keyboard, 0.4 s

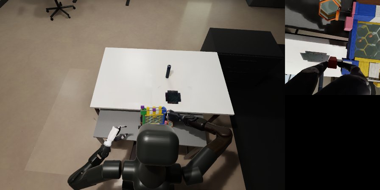R 238 1180 544, -7 76 64, -99 3 -14, 17, tips -10 89 172, -11 128 185, -17 88 124, -37 96 123, -56 103 119. L -113 1102 379, 93 21 31, -12 -62 77, 46, tips -11 88 166, -12 156 169, 6 108 114, 22 106 114, 43 109 112. Camera 1281, 1 85 53, 100 -1 0

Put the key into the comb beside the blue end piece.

R> a8 s1 x17 L> z3
